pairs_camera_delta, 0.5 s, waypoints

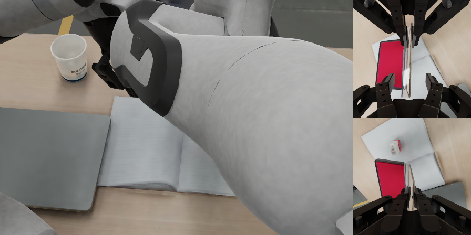R 15 -37 876, -20 40 89, -50 74 -45, 6. L -52 -67 897, 39 65 65, -50 74 -45, 53. Camera 892, 0 -59 -81

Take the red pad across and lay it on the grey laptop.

R: position x=+1 y=+0 z=-2 rotation rx=+0.3 ry=+0.4 rz=-0.3 grip=-6 | L: position x=-1 y=+0 z=+1 rotation rx=+0.0 ry=+0.1 rz=-0.1 grip=-1
